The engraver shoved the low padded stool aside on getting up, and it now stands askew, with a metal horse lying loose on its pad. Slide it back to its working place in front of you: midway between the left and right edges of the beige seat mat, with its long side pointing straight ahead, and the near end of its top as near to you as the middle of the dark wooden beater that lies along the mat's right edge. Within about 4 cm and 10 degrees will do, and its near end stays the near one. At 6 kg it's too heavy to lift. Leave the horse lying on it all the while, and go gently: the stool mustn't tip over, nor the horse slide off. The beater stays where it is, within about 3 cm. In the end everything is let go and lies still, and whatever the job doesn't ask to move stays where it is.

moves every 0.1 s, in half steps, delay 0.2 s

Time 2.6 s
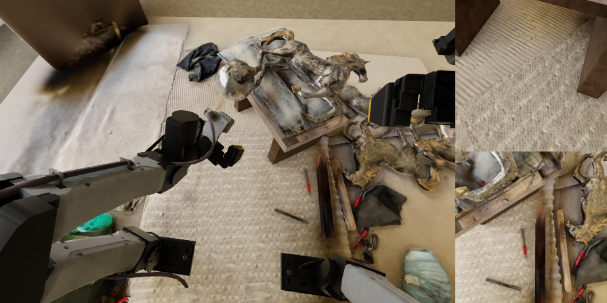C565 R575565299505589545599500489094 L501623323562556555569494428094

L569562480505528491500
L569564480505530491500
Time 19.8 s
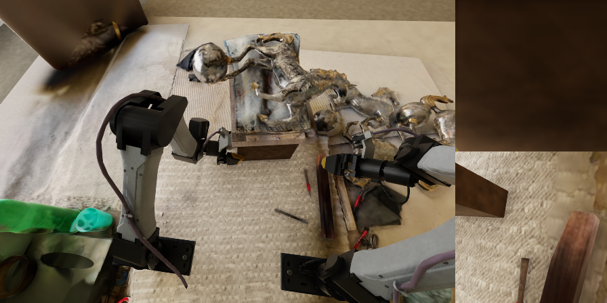C565 R581644310448570550585550518094 L512654326596527499499498400041

R432512516541472517500 L453508472499508491490
R433506514539472516500 L451508471499506491490
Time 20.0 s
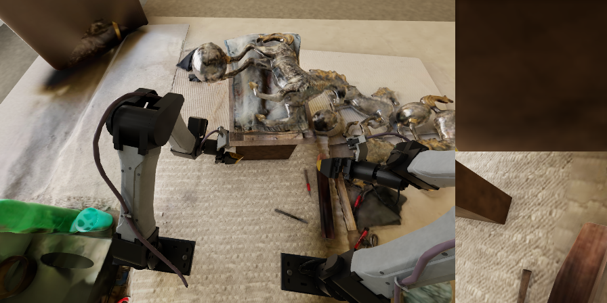C565 R578647311444563553582549528094 L510654326596527496496498400041

R438502513539474514500 L451508471499504491490
R438498513540474513500 L451508471500500489490
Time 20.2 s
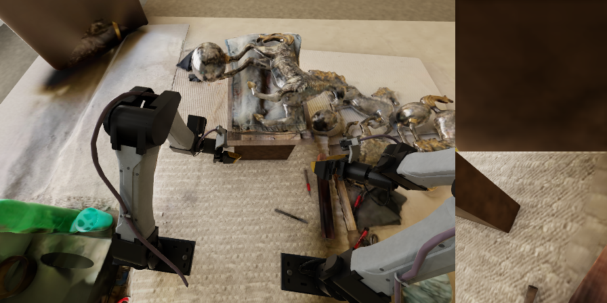C565 R574649313439557555579548538094 L509654327596527494494498400041

R439498510540474513500 L450508473498496489490
R440494508538474512500 L448508474498494489490
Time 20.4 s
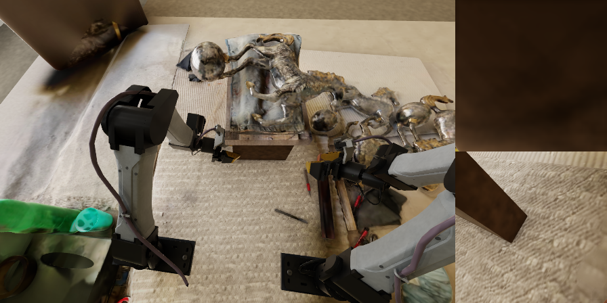C565 R570650315435551557576543548094 L508654327596527492492498400041

R440492508538474512500 L442508477498492489490
R440490506538472512500 L437508481498492487490
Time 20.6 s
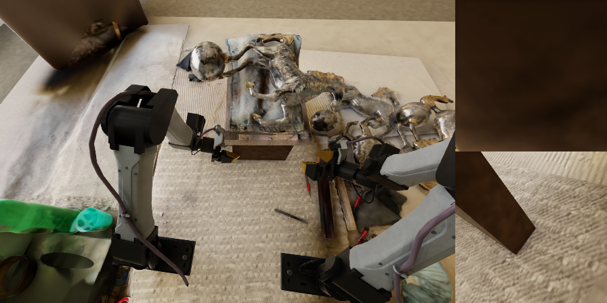C565 R567651317432545558573538557094 L508654327596527492492498400041

R441490504538472514500 L433508484498490487490
R445488505538474512500 L429508485498488487490
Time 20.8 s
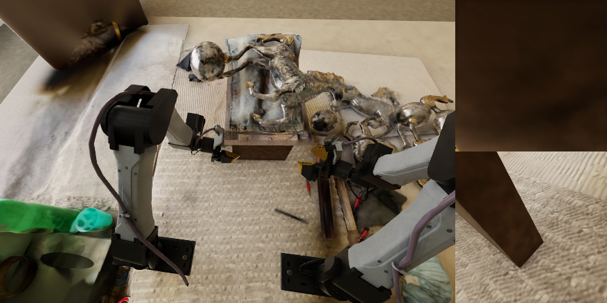C565 R563651318428539557569532565094 L508654327596527492492498400041

R448484509541474511500 L429508485498486489490
R447482506539474510500 L428508488498484489490
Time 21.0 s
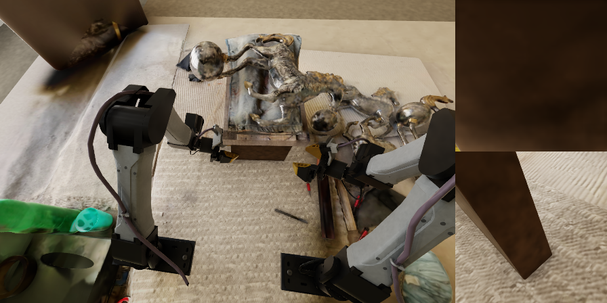C565 R559651319424533556564526572094 L506654327596526492493498400041

R450484503535474510500 L429508491498484489490
R462486499524480509500 L429508489495484490490
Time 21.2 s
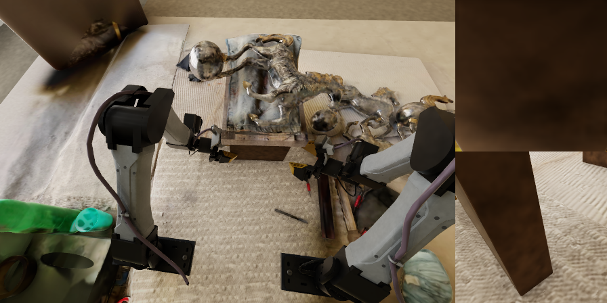C565 R555650321420527554559517579094 L505654327596526493493499400040

R471486502524482509500 L424508492495482490490
R476486508526484505500 L419508494495480490490
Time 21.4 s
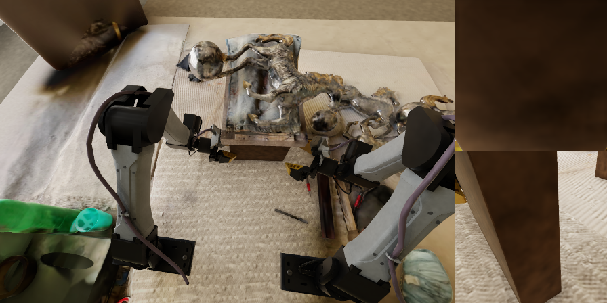C565 R552650320417523551554513583094 L505654327596525493493499400040

R480488508521488506500 L419508494495480490490
R485490505515490505500 L425506496495480490490
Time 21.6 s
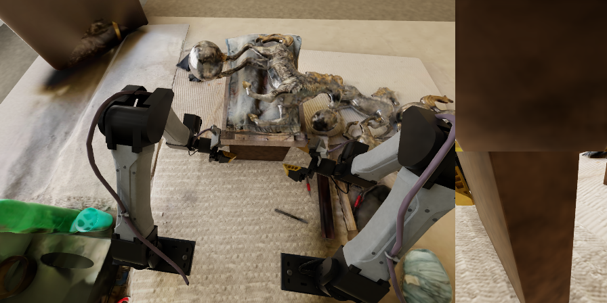C565 R550649320415520549551509585094 L505654327597525493493499400040

R491492501507492509500 L430504498495480490490
R491494501505494508500 L435502502495480492490
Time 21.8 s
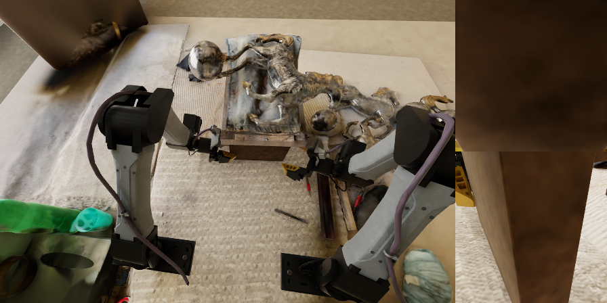C565 R549649321414518548549503587094 L505654327597525493493499400040

R492492504508494507500 L439500503495482492490
R491494501506494506500 L444500503494484494490
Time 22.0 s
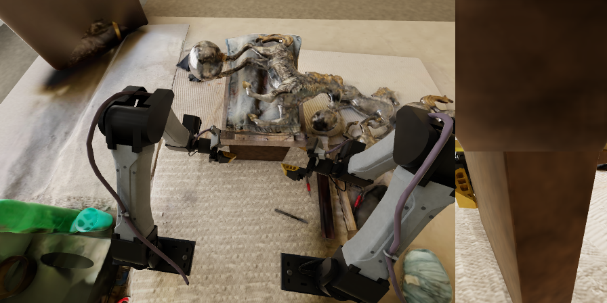C565 R548649321414517547548503587094 L505654327597524495494499400041

R492496499502496507500 L444502503492484493490
R496496501 L442502502494484494490
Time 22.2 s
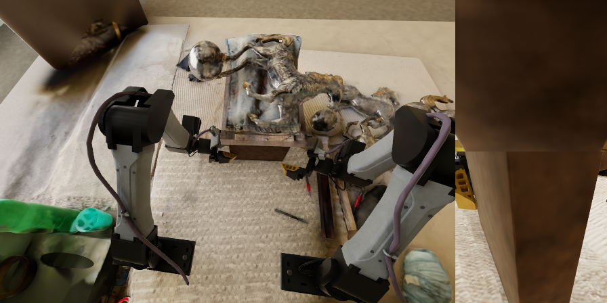C565 R548648321413515547547501588094 L505654327597524495495500400041

L442502502494484494490
L444502503493486495490
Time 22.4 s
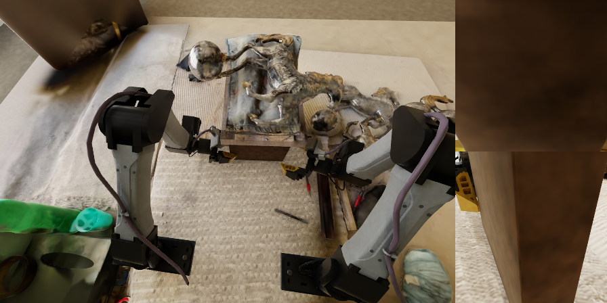C565 R547648321412514546547500588094 L505654327597524496496500400041

L442502502493486495490
L444500503494486494490
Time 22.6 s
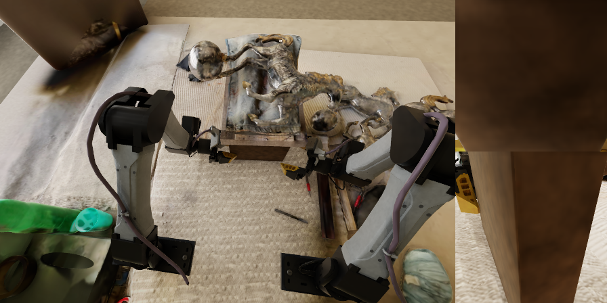C565 R547648321412513546546500589094 L505654327597524496496500400041

L443500505496486494490
L444500503494486494490
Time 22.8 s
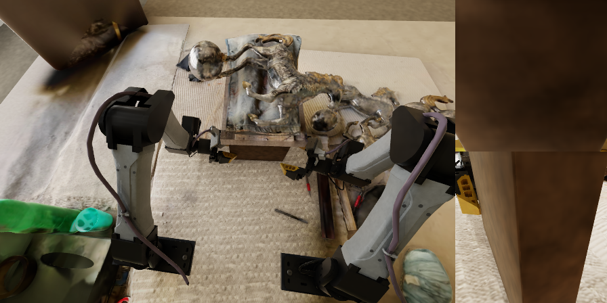C565 R547648321412513546546501589094 L505654327597524496496500400041

L444500503494486494490
L444500503494486494490
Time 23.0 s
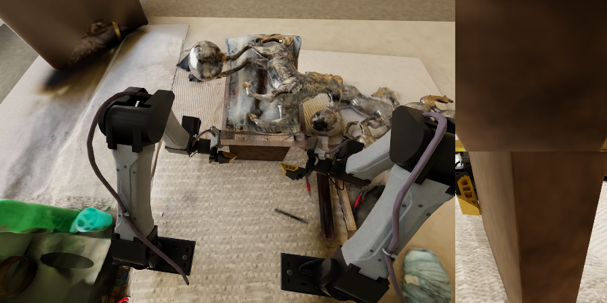C565 R547648321412512546546501589094 L505654327597524496496500400041

L444502503493486495490
L444502503493486495490
L444500503494486494490
L500500500500500500490
hold
L496500501
L495500502
R495506509500496500500 L492500504
R490512516500492500500 L492500504
R490508516503494499500 L494500504
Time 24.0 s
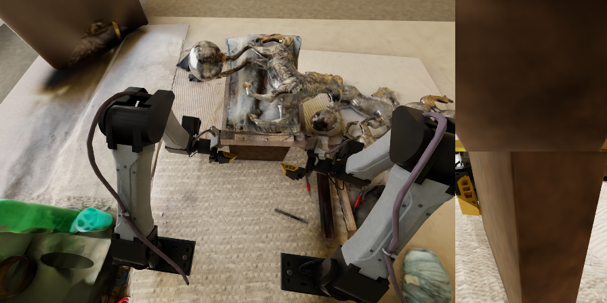C565 R547648321412512546546502589094 L505654327597524496496500400041

R490504516508494496500 L495500502
R489504513505494498500 L495500502
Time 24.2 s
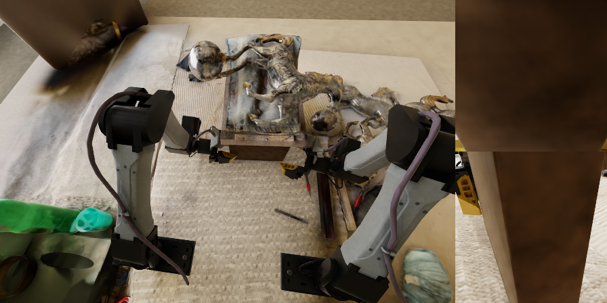C565 R546649323411513543544504590094 L505654327597524496496500400041

R489506513503492499500 L497500503
R489506513503492499500 L497500503
